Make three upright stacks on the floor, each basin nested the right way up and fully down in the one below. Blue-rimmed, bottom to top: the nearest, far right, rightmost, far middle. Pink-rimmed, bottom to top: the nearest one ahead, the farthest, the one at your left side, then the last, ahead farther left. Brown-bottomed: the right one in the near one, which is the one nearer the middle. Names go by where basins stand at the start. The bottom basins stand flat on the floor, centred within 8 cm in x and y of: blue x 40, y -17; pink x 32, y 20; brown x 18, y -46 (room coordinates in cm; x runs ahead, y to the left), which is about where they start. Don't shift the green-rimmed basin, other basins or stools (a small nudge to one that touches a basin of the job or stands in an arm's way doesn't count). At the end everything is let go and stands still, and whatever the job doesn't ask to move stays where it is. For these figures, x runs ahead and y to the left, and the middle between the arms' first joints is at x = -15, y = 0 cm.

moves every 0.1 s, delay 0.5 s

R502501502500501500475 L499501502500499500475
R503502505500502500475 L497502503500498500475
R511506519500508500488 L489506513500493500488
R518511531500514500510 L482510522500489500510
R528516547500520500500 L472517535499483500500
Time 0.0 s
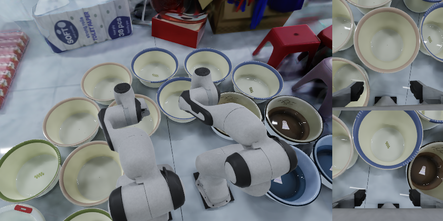C557 R544752415501600498596499527078e575664307 L457750393500600501595499530078e489664282

R532519554500523499500 L467520542499478500500
R534520559500525499500 L462522548500476500500
R534520559500526499500 L462522550500475500500
R534519559501526500500 L462522549499475500500
R535519559500526500500 L461522549499475500500
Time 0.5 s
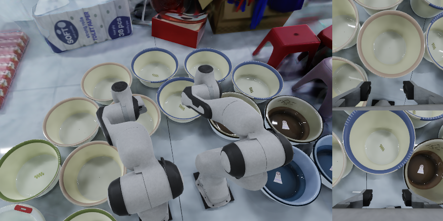C557 R549755423500600498599500511053e572661316 L451752398500600502591499542054e487662291

R534520560500526500500 L461523549500475500500
R534521560500526500500 L460523549500475500500
R534520560501526500500 L461523549499475500500
R535520559500526500500 L460522550499475499500
R534519559500525500500 L462521547499476499500
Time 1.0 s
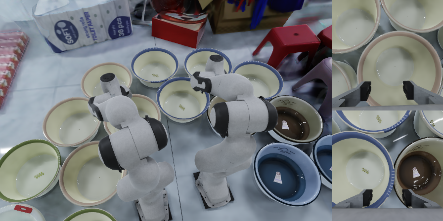C557 R567766453500600499593499464053e568659348 L432764421500600501563500578053e475659324

R532519558499525500500 L463521545499477500500
R527515548500521500500 L472516536499482500500
R522512539500516500500 L479513529499486500500
R512506521500509500500 L488506516500492500500
R505503511499504500500 L493503508500496500500
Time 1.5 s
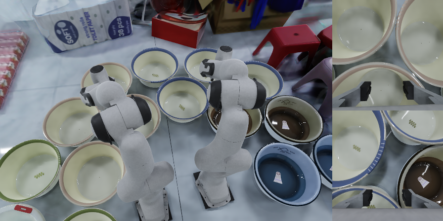C557 R586776483500600500565500424053e570669378 L412776446500600500521500598053e462670351

R501501503 L499501502
R500500501
hold
hold
hold
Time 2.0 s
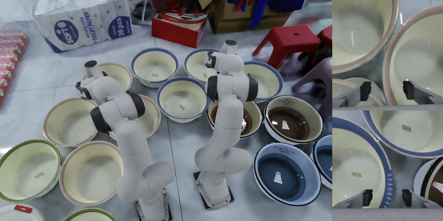C557 R597783502500600500541500409053e572683395 L400783460500600500495500600053e455682365

hold
hold
hold
R500504500 L500503501
R500508499 L501507501500499500500
R500523500 L500522501
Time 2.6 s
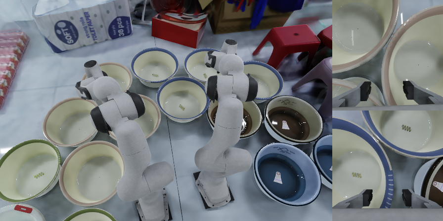C557 R597783502500600499540499408053e572684397 L400783460500600500494500600053e454684366

R500535500 L500533501
R500542501 L500541501
R500540501 L500538501
R500524502501500501460 L500523501501499500460
R500512502501500501460 L500511501501499500460
R500502502501500500462 L500501501500500500462
R499501499499499500475 L501501499499501500475
R499503498499500500475 L502503497499501499476
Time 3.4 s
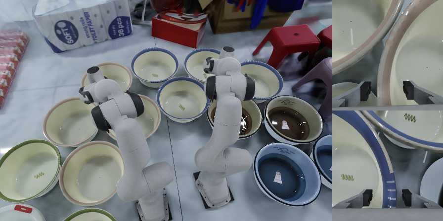C557 R597800502501600499540499408053e572689401 L400799460500600499493501600053e453688370

R499503498499500500475 L502503497499501499476
R499503498 L502504497
R499503498 L502503497
R499503498 L502503498
R499503498 L502503498
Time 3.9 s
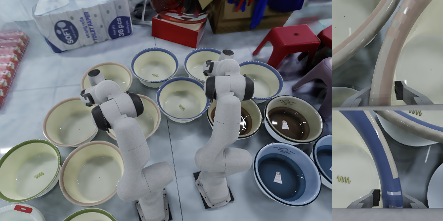C557 R597802503500600501539501408025e573691402 L400801461500600501492499600024e452691372

R499501498501500500490 L502501498500500500490
R499499499502500501490 L502500498502500500490
R498489500510499505490 L502490500511500501490
R499481502517499508490 L502481502519501501490
R499471500525499511479 L502470501526501501479
R498467500528500512484 L501467500530500501484
R497460502526500511488 L500461502528500502487
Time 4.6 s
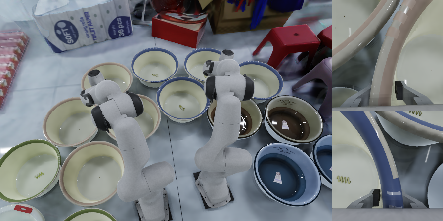C557 R597802503500600502539502408024e573690401 L399801461500600501492499600024e452690371

R498457501521499509491 L501459500523500502491
R496451500512498506492 L504451494515503501492
R496449495506497503492 L506445485509505501492
R491456480501492501492 L511446462502509500492
R488464469501489500492 L515446451501512500492
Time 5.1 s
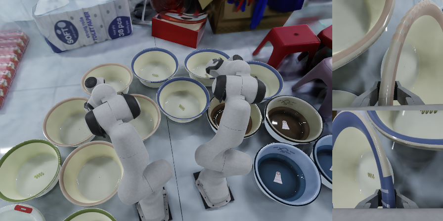C557 R596789505484591537536540416009e580681392 L400789463497592539493461592009e450681361

R484481455500484500492 L519461440500515500492
R481490451501481500492 L519473438501516500492
R476497449500479501492 L521488440501516500492
R477497451501480500492 L520494441501516500492
R474497452501480500492 L521497442500516500492
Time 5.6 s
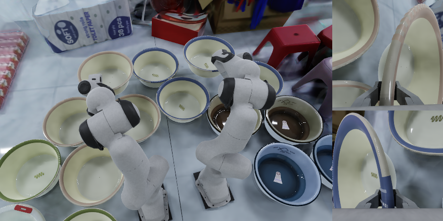C557 R594766500474583549538555426009e581670378 L403765455502583555502445583008e455669343

R473497453501480500492 L521497443500517500492
R472498455500480500492 L520496446501516501492
R472497458500481500492 L521497447501515500492
R475498466500484500492 L517498457500512500492
R479498472500487500492 L514498466500510500492
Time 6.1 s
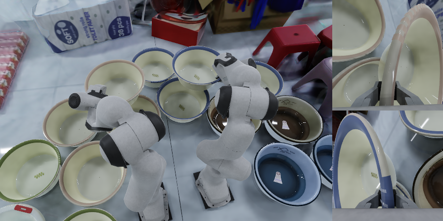C557 R583763476458583537562555444009e574662361 L414756424519583552527445579008e478659325

R489498485501492500492 L507498482500506501492
R495498493501496500492 L504499490
L500499497
hold
L500498499
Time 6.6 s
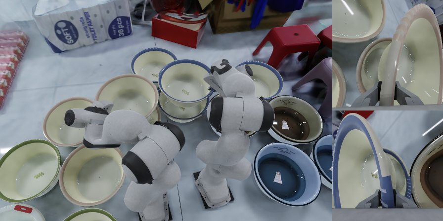C557 R569763455448583521576556467009e565658347 L424755399532583546547444568008e494659314

L500498499
hold
hold
hold
hold
hold
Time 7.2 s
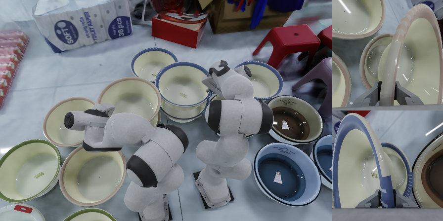C557 R566762452447583519578556472009e564658345 L426755396534583544550444566008e496659312

R500503500 L499502500
R500505500 L499504500
R501519501499500499492 L499516501499500501492
R502531503499501498492 L498526502
R501545503499501497492 L498540502499499502492
R500549503500501497492 L498546502499498502492
R499544502500501497492 L499549501498498503492
R500537502 L500549502498499502492
R500521502500500498492 L499539502499499502492
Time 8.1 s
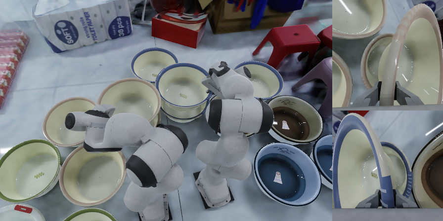C557 R567766451448583518578555472009e565658347 L426758395533584544550445567008e495659313

R500510502 L500532502499499502492
R502500501500500499515 L500517503
R504497499500500500515 L500509502
R506495498500500500529 L498500499501500500515
R507495497499500500514 L496496497500500500515
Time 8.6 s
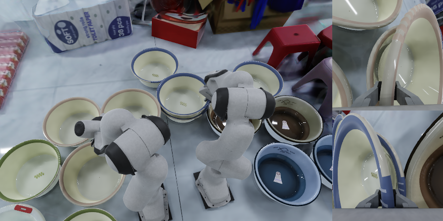C557 R567787452452586518580552470009e572661361 L425781395529586541550450571008e480658321

R507496496499499499525 L496494495500500500530
R507496497499499499515 L496494494500500500514
R503497498500500499510 L496496493500500500524
R501500498 L497496494500500499514
R500502498 L499498496500500499509
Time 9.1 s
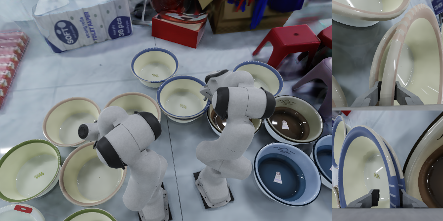C557 R568787452452586519580552470033e572662362 L425788396527587541550451571016e473659325

R500502499 L500499498
L501501499
hold
hold
hold
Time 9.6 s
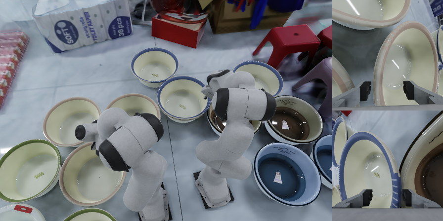C557 R570785451452586518580551470053e572661360 L423785393527587542549451572054e476658323

hold
hold
hold
hold
R502497501499501500500 L499497498
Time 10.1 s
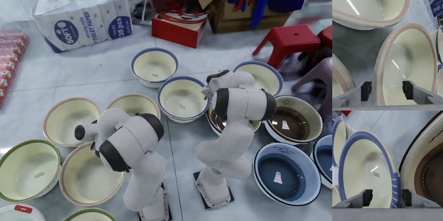C557 R570785451452586518581551470053e572661360 L423785393527587541549451572052e476658323

R505494501 L497494496499501501500
R517486502497506499500 L490486484498502502500
R528479502496511498500 L485480474496502503500
R544482504493516496500 L476485458495502504500
R551490506491520495500 L472493451493503505500
R560499507490522494500 L468501446492504505500
R561500509491523494500 L466499446492504506500
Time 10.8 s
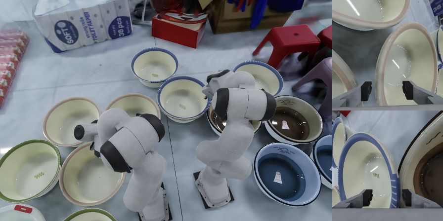C557 R572784452453587519580550467053e572661360 L422784392526588540551452572052e477658322

R561500509490523494500 L466498446493504506500
R561500509490523494500 L467499445493505506500
R562501509490523494500 L466500445493505506500
R562501508490523494500 L465501446492504506500
R561502508490523494500 L465504447492504506500
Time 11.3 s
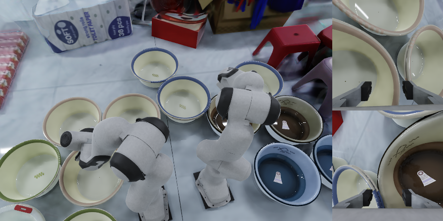C557 R597779454468592521566538435053e575661358 L408779369520594528558465574052e482658317

R561503509490523494500 L465506447492504506500
R559506508490522495500 L465507447493504506500
R558507508490522495500 L466508448493504506500
R546505507492517496500 L473507459494503505500
R535503506493513496500 L479506469495503504500
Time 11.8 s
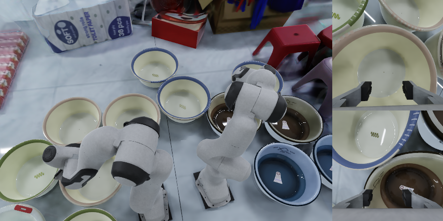C557 R630779459486598515534519408053e585666367 L391779340511598514567483573052e479658315

R517501503496508498500 L488503484498502502500
R510500501498503499500 L493502491
R502499500 L497501498
hold
hold
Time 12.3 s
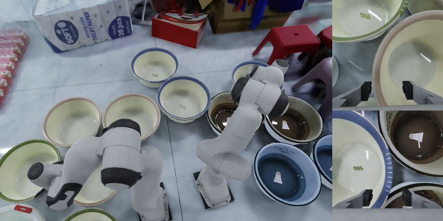C557 R658783462498600502499502400053e595674378 L376782315501600501572498570052e468658313

hold
hold
R500503500 L499504501
R500507499 L500507501
R501522500 L500522501
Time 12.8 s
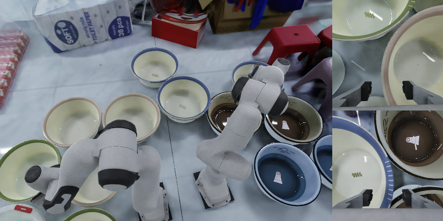C557 R661783463500600500494500400053e596676380 L373782312500600500572500569052e465659312

R501535500 L500534500
R501543500 L500542500
R500540500 L499540500
R500523501501500499460 L499524501500500501460
R500511501500500500460 L499512500500500501460
R500502501500500500461 L499501500500500500462
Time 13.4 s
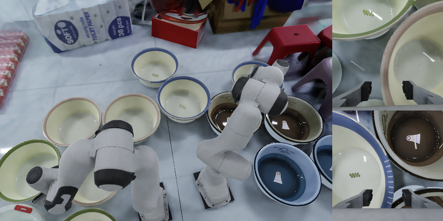C557 R661788463499600499494499400053e597678382 L373788312501600500573500569052e461660312

R500501499500500500475 L499500500500500500475
R499502498500500500475 L499500500499500500475
R499502498500500500475 L499500500499500501475
hold
hold
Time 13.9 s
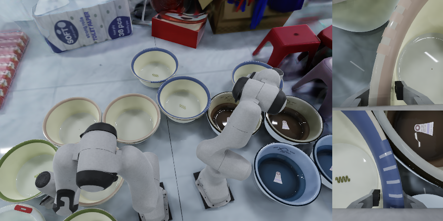C557 R661802463500600500494500400025e600684387 L373802312500600500573500569025e448664313

hold
hold
R500499499501500500490 L500500499501499500490
R500497499502500500490 L500498499501499499490
R500488501510500500490 L501491501506500494490
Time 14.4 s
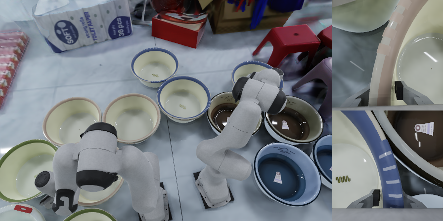C557 R661802463500600500494500400025e600684386 L373802312500600500573500568025e448664313

R500480504518500499490 L501484503509500490490
R500471504526500498478 L501474503515500485478
R500468503529500498483 L502470503518500482482
R500462505528500498487 L502466503519500481486
R501457505525499498489 L501465502517500482489
R495452502517497499492 L501463504512500487492
R491448499510496499492 L503460507510500490492
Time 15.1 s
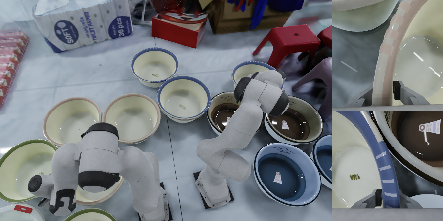C557 R661796464501598522494522403013e601679380 L374797313514598512571481568014e450664312

R478449491503491500492 L508453516504501496492
R469450488502486500492 L514449524502501498492
R460464482501483500492 L520450539500502500492
R458475481501481500492 L524454547
R454489484501480500492 L526466552500502499492
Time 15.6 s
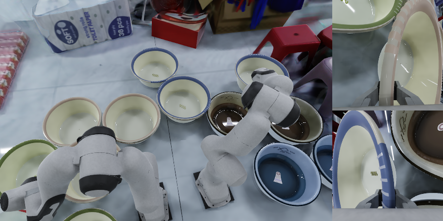C557 R660778465502584554496554416008e600671366 L375781314538585536562448559008e451663310

R454493487501480500492 L527474553
R454495490502481499492 L528487554499502500492
R452495491502481499492 L527494553
R451495494502481500492 L527499553500502500492
R451495495501480500492 L526500553
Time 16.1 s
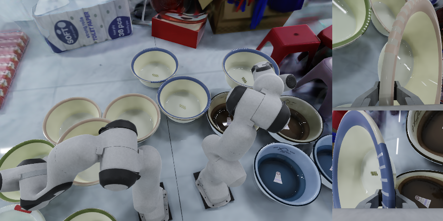C557 R641760457485584553521555419008e582661355 L383757332542583537562444555008e467659313

R450495497501480500492 L526499553500502500492
R449496498501481499492 L526499554
R447496499501481499492 L527499553500502500492
R446496501501480499492 L525499553
R445495502501480500492 L524499550500502500492
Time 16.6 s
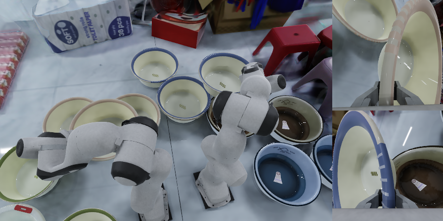C557 R615760451467583544549556433008e569658349 L397752360544583535564444552008e479658315

R446495504501481500492 L522499550
R455496504501485500492 L517500539
R464496504501489500492 L512500530500501500492
R481496504501494500492 L506499514
R491496504501497500492 L503498508
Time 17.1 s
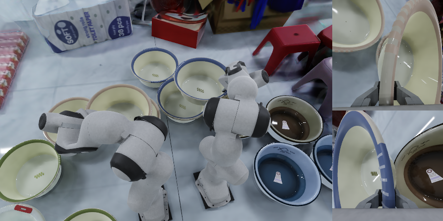C557 R584760450452583527572556458008e561658345 L411752390545583533567444549008e482658318

R499496503 L501498502
R500496503
R500496503
R500496503
R500496503
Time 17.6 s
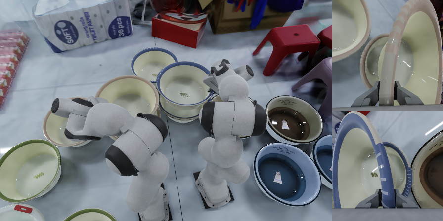C557 R568760450447583518578556472008e558658344 L417752403545583532568444548008e480658320

R500496503
R500497502
hold
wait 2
R500502501 L500503500
R500505501 L500505500
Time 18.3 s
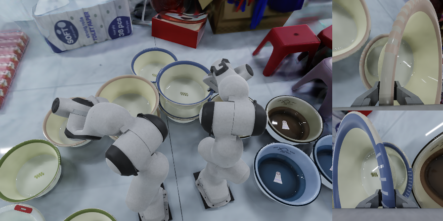C557 R567759451447583519578556472008e559658344 L417752403545583532568444548008e480658320

R499519501499500499492 L500516501
R498531502500499498492 L500525502499501501492
R498545502500499497492 L500540502498502502492
R500549502500500497492 L500546501498502503492
R500544502500500497492 L499550500499502502492
R499538502500499498492 L498549500499502502492
R499521502 L498540502499502502492
R500511502 L499532502499502502492
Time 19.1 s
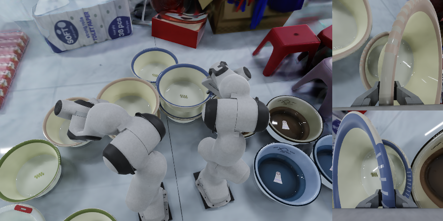C557 R567770451449584518579554472008e563659349 L418761404545584530569446548008e475659323

R503499501500500499515 L500517501
R504496500500500499515 L499509500
R506495498500500499529 L497500498500500501515
R506495497500499500514 L495497497500500501515
R507496496500499500525 L494495495500501500530
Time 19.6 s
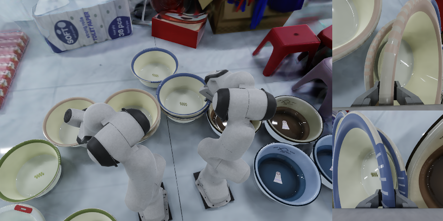C557 R567785451451586517581552472008e572661360 L418782404543586527572449547008e464661328

R506496496500500500515 L494495495499501500514
R503498497500500499509 L493495495499501500524
R500501498 L494495496499500500513
R500502499 L498497497500500500509
R500502499 L499500498
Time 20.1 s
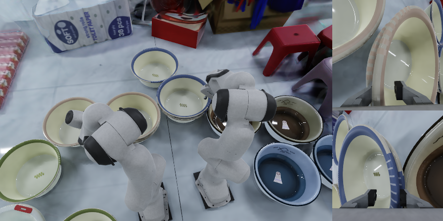C557 R569783451451586517581552472041e571661358 L417784403542586527572450547026e462661329

R500502499 L500502498
R500502499 L500502499
hold
hold
hold
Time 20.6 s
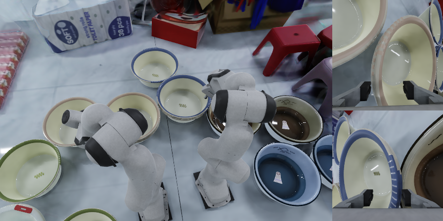C557 R571782450452586517581551472051e571660357 L414782402542586527572450548052e462661328

hold
hold
hold
hold
hold
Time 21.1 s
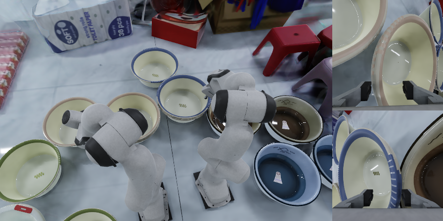C557 R571782450452586517581551472051e571660357 L415782402542587527572450547052e463661328

R502497500 L499498501
R505494501 L499497501
R518485501498502498500 L496492506498499501500
R530477501497504497500 L494487510497498502500
R546480501496506495500 L489483518496497503500
R555489501495507494500 L487483522496496504500
R562499501494507493500 L481489529494494505500
R563500503494507493500 L478495535493493507500
R563500504495508493500 L476500538493493507500
R563500503495508493500 L476500538493492507500
R564500503494508493500 L475500537492492507500
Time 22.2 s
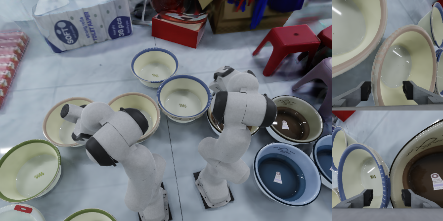C557 R585775451459590517582544464051e571660354 L411777407538589525573455552052e462661329

R564500504494508493500 L474500538492493508500
R563501504494508493500 L474502539492493508500
R563504503494508493500 L474503538492492508500
R563510503494508493500 L475506536492492507500
R564513504494508493500 L476509536493492507500
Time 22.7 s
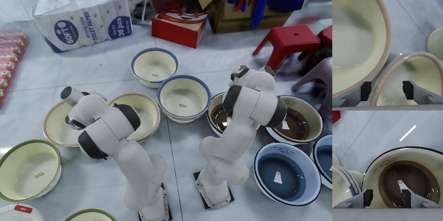C557 R618775452474596514581529449051e582662359 L399775424524595518570470565052e454666337

R562516503494507493500 L479511531493494506500
R560515503494507493500 L481511527494495505500
R548512503496506494500 L486508519496496503500
R537510503497505496500 L489506513497497503500
R519505501498503498500 L495503505498498501500
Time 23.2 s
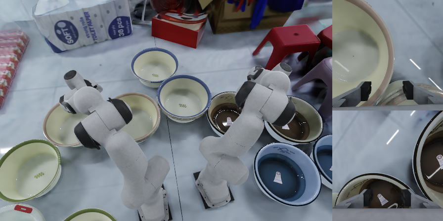C557 R651778454489599507574513435051e596669367 L387778444508599508563489577052e444676350

R510501500 L498501503
R503498499
R501498499
hold
hold
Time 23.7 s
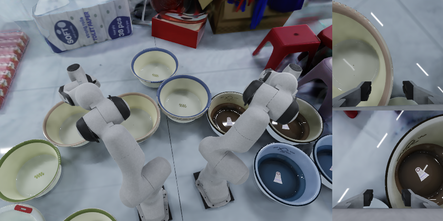C557 R677786456500600501567501426051e607679375 L379783455500600500557500582052e440687361

hold
hold
hold
hold
hold
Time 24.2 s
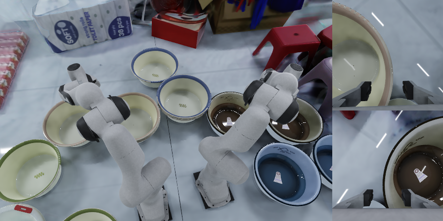C557 R677786456500600501567501426051e608680376 L379783455500600500557500582052e440688361

R500503500 L500503500
R500507500 L500506500
R500522500 L500521500
R501535500 L499534501
R501543501 L499542500
R501541501 L499540500
R501525501500500499460 L500523500500500502460
R502513501500500499460 L500511501500500502460
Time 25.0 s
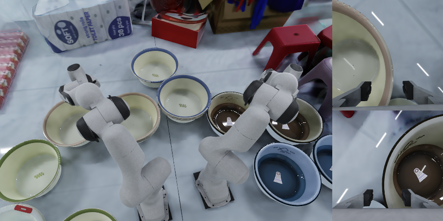C557 R677788455499600500567500426051e608681377 L379785455501600499557500582052e439689362

R501502501500500499462 L499501500500500501462
R500500501500500500477 L499500500500500500475
R500501501500500500477 L499502500500500500475
R500501501500500500477 L500502500500500500475
L500502500
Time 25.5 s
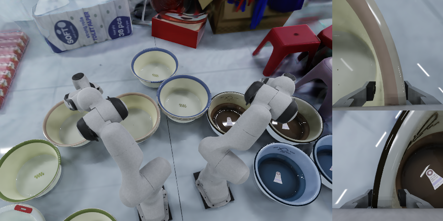C557 R678805455500600500567500426023e612688381 L379802455501600500557500582026e436695366

L500502500
L500502500
L500502500
hold
R500500501 L500500500500500501490
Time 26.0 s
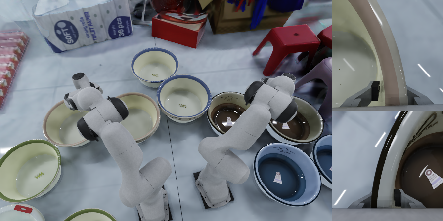C557 R678805455500600499567499426023e612688382 L379802455500600499557501582025e437695366

R500499501499500499490 L499499500498500502490
R501492500495500495490 L499490498492500506490
R502486498491500491490 L498482497486500510490
R502475497485500487479 L498470498480500515478
R502470496482500484483 L497466498477500517482
R503465496481501483486 L496462497477500517487
R503463497482501483489 L495460498480500515490
R503459495486501487492 L495455497487499510492
R502455496489501489492 L496450498492499506492
R491454499495503494492 L503447499497500502492
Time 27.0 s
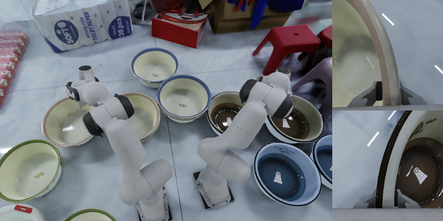C557 R679797454517597481566474429011e605686385 L378792453482594473554533577010e443696371

R481457502497505496492 L509448499
R465468507499507499492 L528458501499498501492
R456475508499509499492 L541468501499497501492
R448486510499509499492 L555483503499496501492
R446491510499510499492 L561491503500496501492
